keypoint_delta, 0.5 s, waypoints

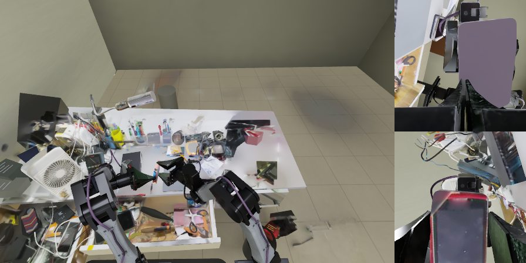R -187 764 481, -76 13 63, -9 95 -31, 65. L -228 773 436, 86 23 46, 9 -95 31, 0. Camera 886, -1 73 69, 100 1 0

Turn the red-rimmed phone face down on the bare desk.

R498506498491548482502470505 L504492499502492498504492499
